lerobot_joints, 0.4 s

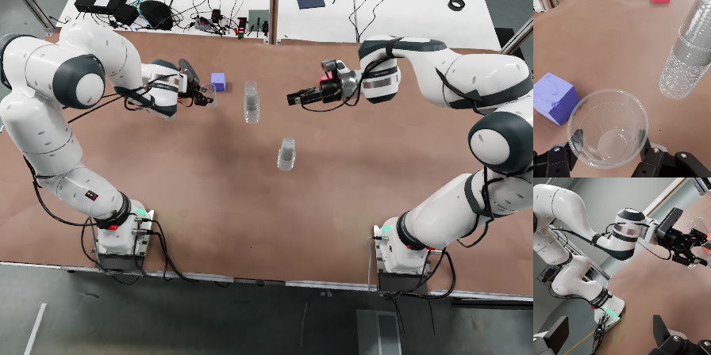R joints 44 -2 -14 -138 95 112 -91, 352 -57 338, -20 96 -19, 72 1 -69, 90. L joints -28 16 4 -133 -105 156 131, 533 275 106, 36 -57 -73, -84 -54 1, 63. Camera -266 -20 1124, 39 1 -92, 7 -100 1
{"right_j1.pos": 44.1, "right_j2.pos": -2.2, "right_j3.pos": -13.8, "right_j4.pos": -137.6, "right_j5.pos": 95.5, "right_j6.pos": 111.5, "right_j7.pos": -90.6, "right_grip.pos": 100, "left_j1.pos": -27.7, "left_j2.pos": 15.6, "left_j3.pos": 4.2, "left_j4.pos": -133.3, "left_j5.pos": -105.0, "left_j6.pos": 155.8, "left_j7.pos": 131.3, "left_grip.pos": 70}

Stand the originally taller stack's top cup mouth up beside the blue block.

{"right_j1.pos": 43.7, "right_j2.pos": -3.1, "right_j3.pos": -14.1, "right_j4.pos": -138.5, "right_j5.pos": 94.4, "right_j6.pos": 112.6, "right_j7.pos": -141.6, "right_grip.pos": 100, "left_j1.pos": -26.9, "left_j2.pos": 17.5, "left_j3.pos": 3.3, "left_j4.pos": -131.6, "left_j5.pos": -102.6, "left_j6.pos": 156.4, "left_j7.pos": 130.2, "left_grip.pos": 70}
